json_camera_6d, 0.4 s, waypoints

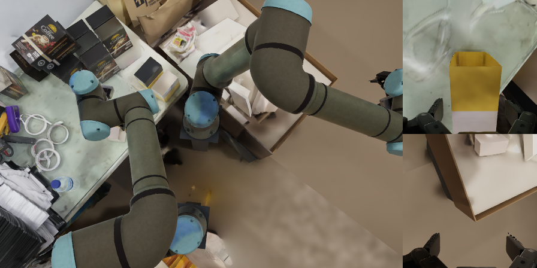R 626 -149 1027, -8 -20 98, -41 -89 -21, 88. L -336 -26 1095, 0 39 92, 99 14 -5, 83. Camera 1172, 0 -17 -99
{"right": {"position": [0.626, -0.149, 1.027], "rotation": [-0.909, 0.416, 0.007, -0.408, -0.888, -0.212], "gripper": 0.088}, "left": {"position": [-0.336, -0.026, 1.095], "rotation": [0.148, -0.912, 0.382, 0.989, 0.137, -0.054], "gripper": 0.083}}

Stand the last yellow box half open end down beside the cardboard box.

{"right": {"position": [0.626, -0.149, 1.027], "rotation": [-0.909, 0.416, 0.008, -0.408, -0.888, -0.212], "gripper": 0.088}, "left": {"position": [-0.337, -0.019, 1.093], "rotation": [0.138, -0.983, -0.117, 0.988, 0.145, -0.046], "gripper": 0.083}}
